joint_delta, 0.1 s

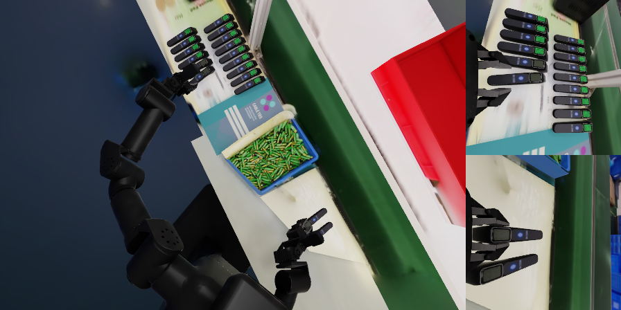R joints 28 -13 15 -128 -40 42 -52, 321 -182 48, 63 -19 -75, -29 -96 0, 33. L joints -14 55 -12 -68 18 36 -32, 482 601 71, 55 2 -83, -27 -94 -20, 39. Camera 305 219 1215, 4 3 -100, 64 -77 0

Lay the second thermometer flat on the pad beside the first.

R487461525519468461479467 L497494505512501497509501
